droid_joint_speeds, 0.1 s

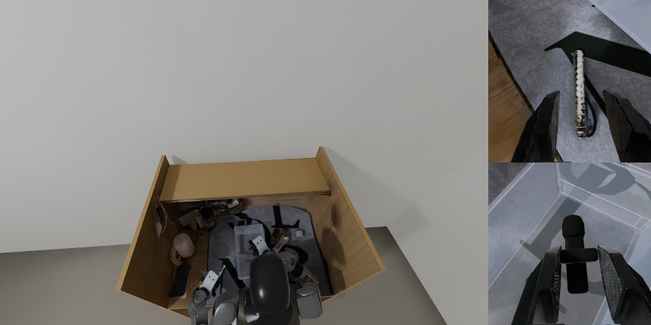R joints -35 -21 35 -28 69 62 -47, 273 31 94, 63 47 -62, 60 -80 0, 27. L joints 47 22 31 -45 -8 23 -49, 132 218 69, 67 -30 -67, -49 -86 -10, 35. Camera -93 65 1111, 69 2 -72, 1 -100 -2

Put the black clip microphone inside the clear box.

[-0.01, 0.20, 0.42, 0.52, -0.49, -0.35, 0.30, 1.00, 0.00, 0.00, 0.00, 0.00, 0.00, 0.00, 0.00, 0.57]
